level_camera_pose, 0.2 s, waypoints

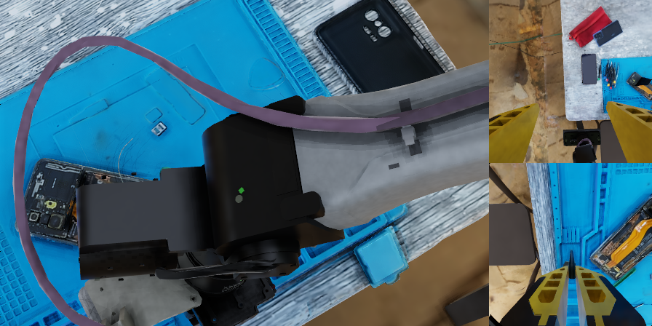R -40 611 95, -20 97 -11, -50 -1 87, 9. L -467 360 -16, -22 89 41, 88 0 48, 94. Camera 667, 0 95 32, 100 0 0
R490653274480597489450499587009 L383590246478589541588500548094

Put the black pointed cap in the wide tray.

R491659274484598490450500587003
